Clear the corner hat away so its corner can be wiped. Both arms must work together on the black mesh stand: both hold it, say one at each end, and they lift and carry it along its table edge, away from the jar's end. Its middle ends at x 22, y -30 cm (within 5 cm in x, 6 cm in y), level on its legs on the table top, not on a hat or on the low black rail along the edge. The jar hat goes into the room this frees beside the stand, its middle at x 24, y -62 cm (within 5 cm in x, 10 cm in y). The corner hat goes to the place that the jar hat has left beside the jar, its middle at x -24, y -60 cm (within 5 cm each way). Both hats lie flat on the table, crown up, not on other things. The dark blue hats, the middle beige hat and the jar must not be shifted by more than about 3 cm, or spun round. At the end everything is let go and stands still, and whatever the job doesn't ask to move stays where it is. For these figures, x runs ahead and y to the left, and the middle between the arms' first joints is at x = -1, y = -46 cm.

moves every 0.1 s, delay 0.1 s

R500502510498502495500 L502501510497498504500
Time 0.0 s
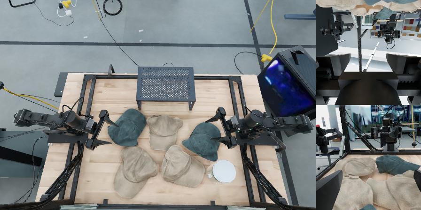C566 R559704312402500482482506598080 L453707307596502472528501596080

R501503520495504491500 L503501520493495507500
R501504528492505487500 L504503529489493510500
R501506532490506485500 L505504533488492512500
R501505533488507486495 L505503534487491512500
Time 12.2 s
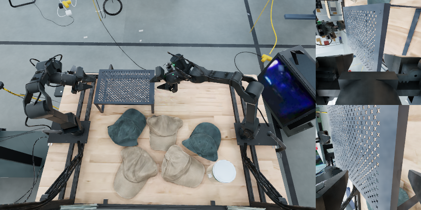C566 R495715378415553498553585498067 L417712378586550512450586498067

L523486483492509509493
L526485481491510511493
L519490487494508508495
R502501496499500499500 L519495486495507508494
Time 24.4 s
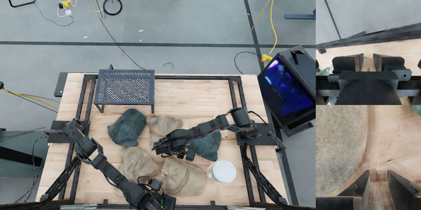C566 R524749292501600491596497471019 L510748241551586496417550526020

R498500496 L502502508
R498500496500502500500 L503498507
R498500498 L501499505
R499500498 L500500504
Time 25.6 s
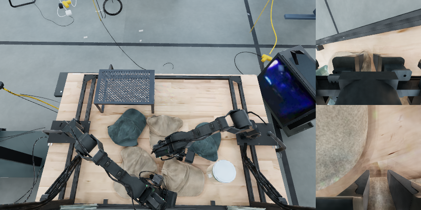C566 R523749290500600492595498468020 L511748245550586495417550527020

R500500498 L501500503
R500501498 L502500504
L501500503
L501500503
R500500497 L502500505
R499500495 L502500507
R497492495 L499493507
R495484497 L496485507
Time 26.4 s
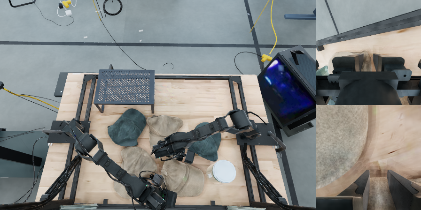C566 R522748290500600493595498468020 L511748245551586494418550527020

R496479498 L498478506
R498477498 L499477505
R500485498 L501486505
R500495498 L502495506
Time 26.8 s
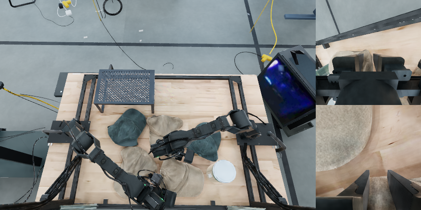C566 R521741290500600493595498468020 L510741245550586494418550527020

R500500498 L502501506
R501501498 L502501505
R500500498 L503500505
R501501498 L502499504
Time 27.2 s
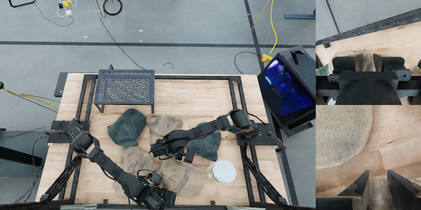C566 R521740290500600493595498468020 L510740245550586494418550527020

R500500498 L502500505
R500500498 L502500505
R501500498 L502501506
R500500498 L502500505
R500500498 L502500506
R500500498 L502500506
R501500498 L502500505
R498490497 L499490506
R495480495 L497481507
R492466502 L494467513
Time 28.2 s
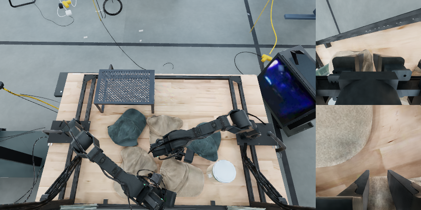C566 R520738290500600493595497468020 L509738245550586493418550527020

R491459510 L492458519502499499500
R497468521500499500500 L498469531503498499500
R504482528501500500500 L505482538503498499500
R508490531 L508490541503498500500
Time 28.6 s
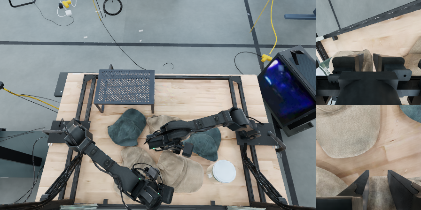C566 R517725296500600494594498467020 L507725252551586495418550528020

R508495532501500499500 L508494542503498499500
R508498532501499499500 L508498543503498499500
R508500533502500499500 L508500543502498499500
R505501519 L506499528
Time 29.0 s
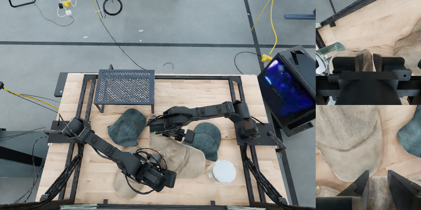C566 R520723310501600496594498466020 L510723266551586497418550528020

R505501519 L506500528502499499500
R507501525500499499500 L507499534503499499500
R509500533501500499500 L509499543503498499500
R505500518 L505499529502498500500
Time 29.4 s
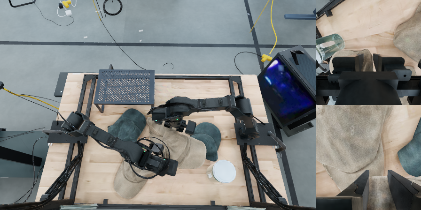C566 R522723322501600498594498466020 L512723277552586498418550529020

R506501518 L506499529502498499500
R507500526501500499500 L507499535502498499500
R510501534 L510500544503498499500
R506500520 L507499529502498499500
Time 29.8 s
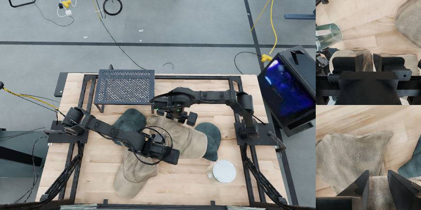C566 R525723333502600500594498465020 L514723288552585499418550529020

R506501518500500499500 L506500528
R508500524 L507498534502498499500
R511500534501500499500 L510498543503498499500
R507501519 L507499528503499499500
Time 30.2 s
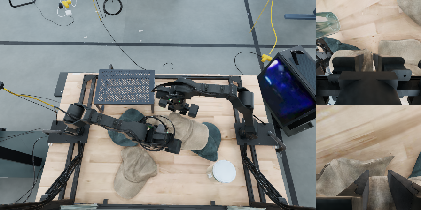C566 R527722343503600501593498464020 L517723299553585500419550529020

R507500518 L507498527
R510501525501500499500 L509499534502498499500
R512500534 L511499543503497499500
R507501519 L507499528502498499500
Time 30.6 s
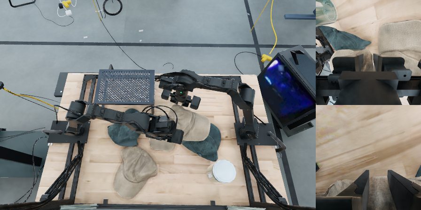C566 R531722354503600503593498464020 L520723310553585502419550530020

R507501518500499499500 L508497527502498499500
R510500525501499499500 L510498534502498499500
R513500533501500499500 L512498542503498499500
R509501519 L507498528
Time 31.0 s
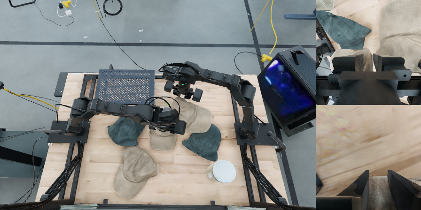C566 R534722365504600504593498464020 L524723320554584503419551530020

R508501518501500499500 L509497527
R511501524 L511498533502499499500
R514501532501501499500 L513499542502498499500
R509501519 L507499528502498499500
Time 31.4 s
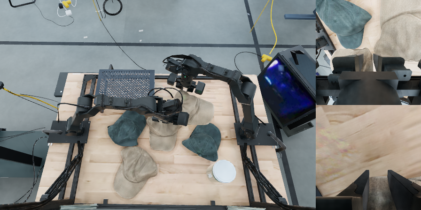C566 R538722376505600506593498463020 L527723331554584505419551530020

R508501518 L508497527
R511501524500499499500 L511498533503498500500
R515500532501500499500 L513497541503498499500
R509501518 L508498527
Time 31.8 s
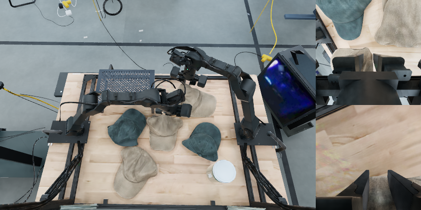C566 R542722386505600508593498463020 L532723342555583506419551530020

R508504518500500499500 L508501527
R511506524501500498500 L511502533502498499500
R515506531 L513504541503498499500
R512517525 L510515533503499499500
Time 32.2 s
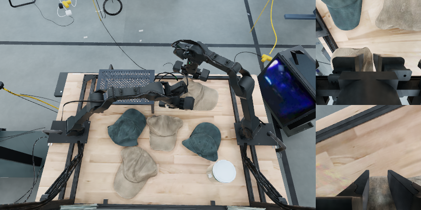C566 R548724398506599510592498462020 L536725354555583508420551531020

R508529518500500499500 L508525526
R507532513 L507529522
R504534506 L504531515
R501537501 L501533508
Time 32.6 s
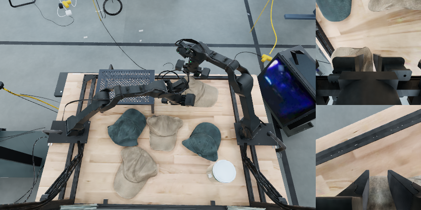C566 R550733404506599511592498461020 L539735360556583508420551531020

R501533497 L499529505
R500525498 L499522506
R500523498 L500519506
R500515497 L500511506
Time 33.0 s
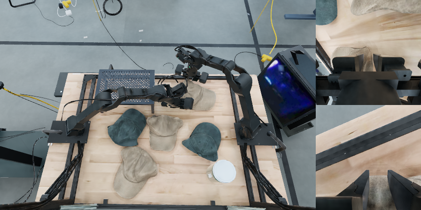C566 R550745404506599511592498462020 L539746360556583508420551532020

R501507497 L499503506
R502502501 L497501501
R504502507 L495501496
R505502509 L494500493
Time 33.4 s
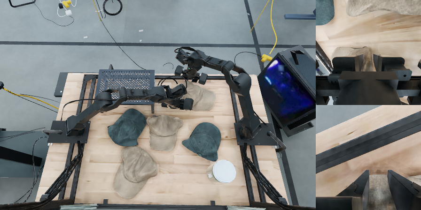C566 R550747405506599510592498462020 L539748361557582510420551531020

R506501512 L495501489
R507494512 L496494490
R505488510 L496488490
R503476504 L497476495
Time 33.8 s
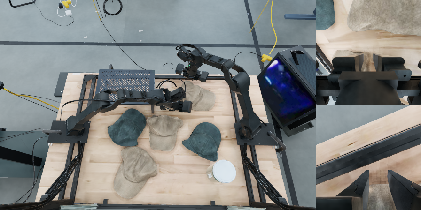C566 R552746408506599508593497462020 L537747357556582511420551531020

R502468501 L499467498
R502469500 L500466501
R502473500 L499471501
R502486500 L499485500
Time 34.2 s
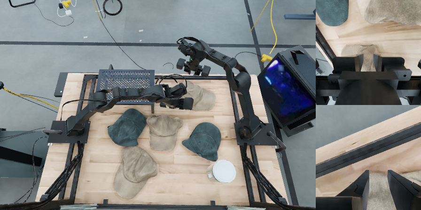C566 R552735409507599508593497463020 L537735356556582511420551531020

R501495501 L500495500
hold
hold
R502501500
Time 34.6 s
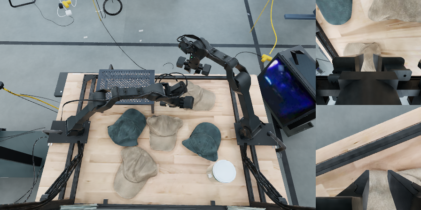C566 R552732409506599508593497463020 L537733356556582511420551531020

hold
hold
hold
hold
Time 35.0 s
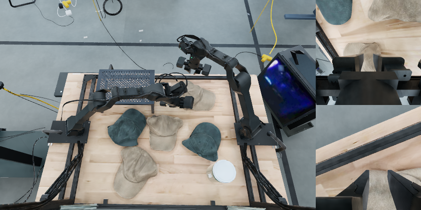C566 R552732409507599508593497462020 L537733356556582511420551531020

R497497491500494500500 L497497494
R491494482501488500500 L495494489500501502500
R487491474501483500500 L493488480499502503500
R486491469501481500500 L491485473498502503500
R487493470501481500500 L489484468497502503500
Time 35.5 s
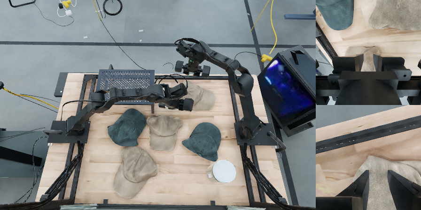C566 R549730401505599510598497479020 L535730351554584510419549532020

R487495472501482500500 L488486467497503504500
R491497480500487500500 L490492476498502503500
R491498480500488500500 L490493477499502503500
R489499476501485500500 L487494471498503504500
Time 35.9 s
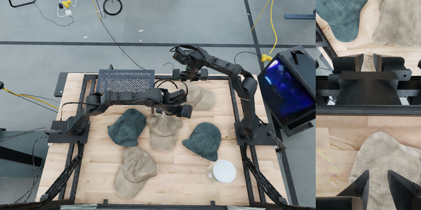C566 R544727391502599511600498501020 L530725339550586505418546533020

R491500480501488500500 L489496476499502504500
R491499480501487500500 L489496476499502503500
R490499477501485500500 L486497472498502504500
R491500480501488499500 L488497476499502503500
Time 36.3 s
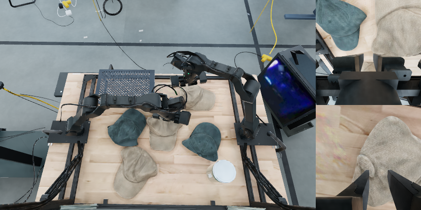C566 R541727383499599512598498519020 L526723329546589503416542535020

R490500480501488500505 L488499475499503503504
R488499476501485500505 L484500472499503504500
R491500480501487500500 L487499477499502503500
R491500480501487500500 L486499477499502503500
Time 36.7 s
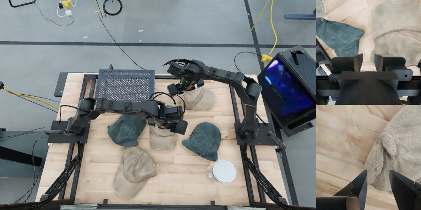C566 R536726373497599513592498539025 L520722318542591499416539537023

R490500477501486500500 L483500474500502504500
R491501480501488500500 L486500477500502504500
R491501480501487500500 L486500477500502503500
R489501477502485500500 L483500475500502504500
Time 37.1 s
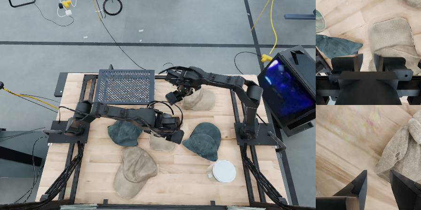C566 R533727365494599513584498554025 L515722309537593498415535540023

R490500480501488500500 L485501477500502503500
R491501480501487500500 L484501478500502503500
R489501477502486500500 L481502476500502504500
R491502480501488500500 L484501477500502503500
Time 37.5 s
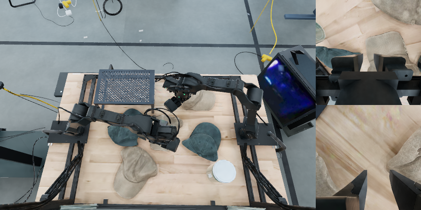C566 R529727357492599513573497569025 L508722300533594497415531542023

R490501480501487500505 L484502478501502503505
R489501477502485501505 L481503475501502504505
R491501479501487500500 L483502479501502503500
R491502480501488500500 L483501480501502503500
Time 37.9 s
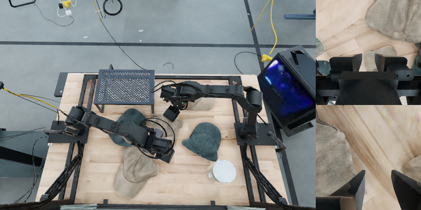C566 R524727348488598513557496582029 L501723290528596497415526545027

R489502478502486500500 L479502477501502504500
R491502480502488500500 L482502480501502503500
R490502480502487500500 L482503480501502503500
R488502477502485501500 L479503478502502503500
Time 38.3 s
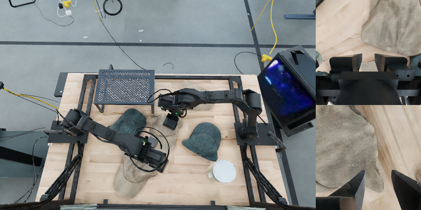C566 R521728339486598512542495591029 L494724282524597498415522548027

R490502480501487500500 L482502480501503503500
R490502480501488500500 L481503481501502503500
R489502477502486500500 L478503478502503503500
R491502479502488500500 L480503480502502503500
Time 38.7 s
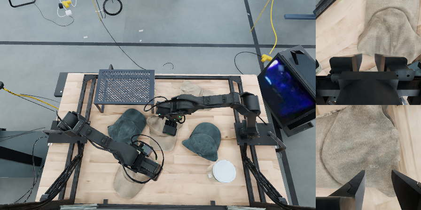C566 R517729331483598511525493597029 L487725274520598500416517552027

R490502480502487501500 L481503482502502502500
R488502477502485501500 L478504480503502503500
R490502481502488501500 L480504482502503503500
R490502480502487501500 L480504482502503502500
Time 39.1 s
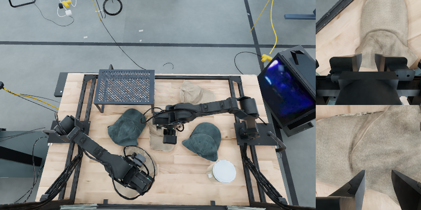C566 R513730322480598510505491599029 L478726265516599502417512555027

R489503477502486500500 L477505481503502502500
R490502479501488500500 L480504483503502502500
R490502479501487501500 L479504484503502502500
R489503476502485501500 L476505481503503502500
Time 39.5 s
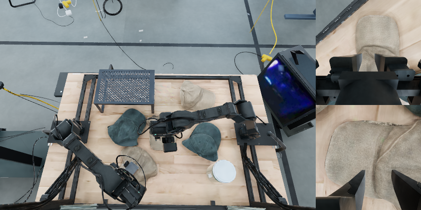C566 R509730314478597508488489599029 L470728258513599506419508558027

R491503479502487501500 L480504483502503502500
R490503480502488501500 L479505484503502502500
R488503478502486501500 L477505483504502502500
R490502479502487501500 L478505484503502502500
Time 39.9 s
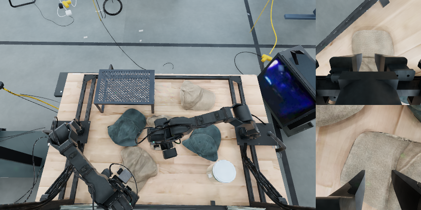C566 R505732305475597506470487595029 L461730251511599509421503561027

R492503481502488501500 L482504487502502501500
R492503483502490501500 L484505490502502501500
R492502483501490501500 L485504489502502500500
R493502487501492500500 L489503492502501500500
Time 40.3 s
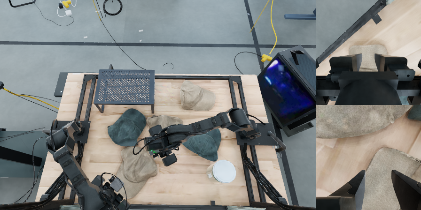C566 R502733297473596504455484588029 L454731246510599512423500564027

R494502490501494500500 L492502494
R495501491501495501500 L495501496501501501500
R496501492501495501500 L496501498
R497501494501496500500 L497501498
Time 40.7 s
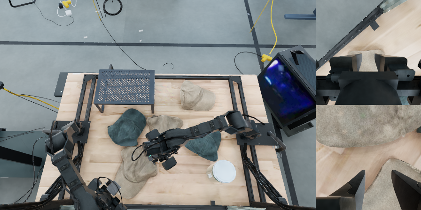C566 R500734293473596502447483583029 L451732244510599514424498564027

R498501495501497500500 L497501498
R497501496500497500500 L497501498
R498501495500497500500 L497501498
R497500496501497501500 L497501498
